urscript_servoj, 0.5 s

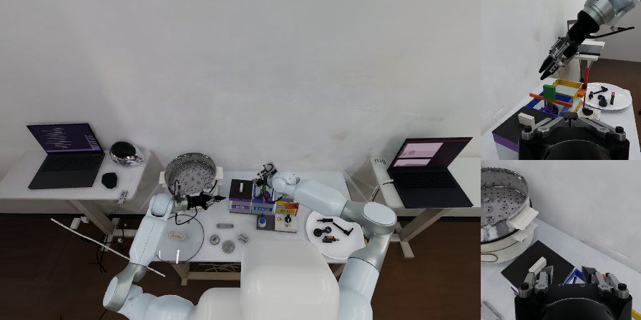R joints 31 56 -71 87 109 -36 26, 670 -33 296, 58 34 -74, 54 -84 4, 47. L joints 36 -44 -11 -86 -31 19 64, 548 128 304, 31 -89 -34, -94 -33 0, 0. Camera -68 36 1339, 64 1 -77, 1 -100 -1
servoj([0.5465, 0.9706, -1.2429, 1.5230, 1.9006, -0.6197, 0.4454]) # right
rq_move(121) # right
servoj([0.6257, -0.7677, -0.1955, -1.5053, -0.5364, 0.3240, 1.1252]) # left
rq_move(255) # left

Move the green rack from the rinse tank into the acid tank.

servoj([0.3516, 1.0623, -1.1758, 1.6519, 2.1637, -0.0749, 1.2166]) # right
rq_move(126) # right
